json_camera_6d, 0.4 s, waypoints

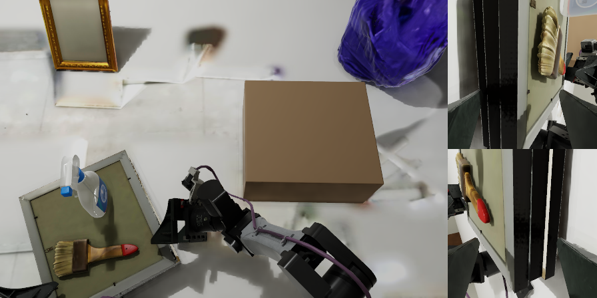R -140 217 891, -88 16 45, 47 19 86, 87. L -402 332 837, 35 -60 72, 35 -62 -70, 87. Camera 963, 0 -44 -90
{"right": {"position": [-0.140, 0.217, 0.891], "rotation": [-0.050, -0.970, 0.237, 0.475, 0.186, 0.860], "gripper": 0.087}, "left": {"position": [-0.402, 0.332, 0.837], "rotation": [-0.868, -0.496, 0.005, 0.353, -0.624, -0.697], "gripper": 0.087}}

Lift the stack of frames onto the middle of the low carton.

{"right": {"position": [-0.146, 0.186, 0.913], "rotation": [0.148, -0.964, 0.222, 0.414, 0.264, 0.871], "gripper": 0.087}, "left": {"position": [-0.444, 0.273, 0.874], "rotation": [-0.878, -0.478, -0.007, 0.339, -0.613, -0.714], "gripper": 0.087}}
